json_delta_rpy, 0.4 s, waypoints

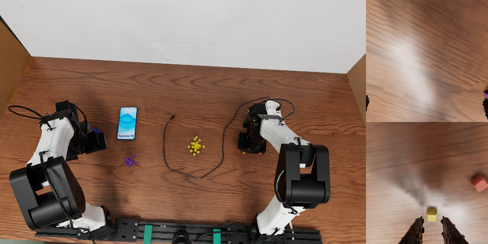R 316 -244 25, 0 0 -100, -15 -99 0, 14. L 250 355 87, -1 -1 -100, 39 -92 0, 95. Camera -13 16 884, 46 0 -89, 5 -100 2

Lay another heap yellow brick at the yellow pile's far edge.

{"right": {"position": {"x": 0.0, "y": 0.0, "z": -10.0}, "rotation": {"roll": 0.0, "pitch": 1.6, "yaw": -0.5}}, "left": {"position": {"x": 0.0, "y": 0.1, "z": -0.5}, "rotation": {"roll": 0.1, "pitch": -0.1, "yaw": 0.0}}}
